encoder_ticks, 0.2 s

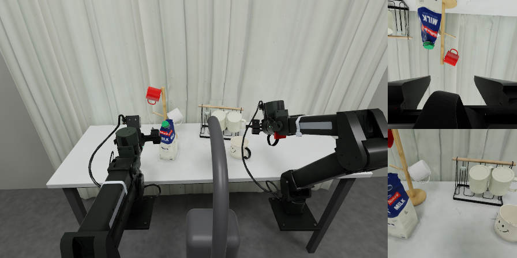R joints 11 56 26 -3 10 9, 315 -230 222, 84 -1 -54, 4 100 4, 42. L joints 1 2 0 -1 -1 -1, 245 269 252, 100 3 -7, -4 100 -5, 84. Camera -452 60 684, 85 0 -52, 1 -100 0
2168,2690,2347,2010,2161,2149,42,2055,2070,2047,2041,2031,2039,84

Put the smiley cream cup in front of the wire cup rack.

2169,2837,2463,1918,2159,2191,42,2055,2070,2047,2041,2031,2039,84
